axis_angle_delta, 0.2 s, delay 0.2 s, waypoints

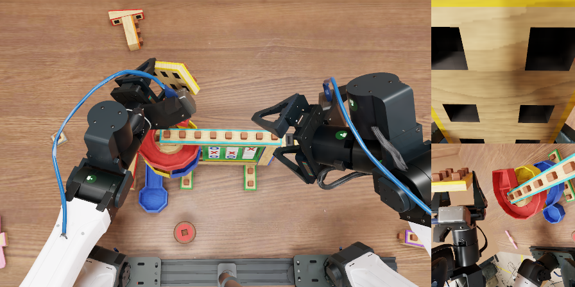R 213 -56 366, 33 71 -62, -41 -48 -77, 85. L 357 133 298, 92 -33 -22, -36 -45 -82, 63. Camera 26 42 910, 31 -2 -95, -1 -100 2

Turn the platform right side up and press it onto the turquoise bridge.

right position: -0.1 0.0 0.1; gripper: 8.5
left position: -3.9 -6.1 0.6; rotation: -0.48 -0.44 -0.76 12.7; gripper: 2.2
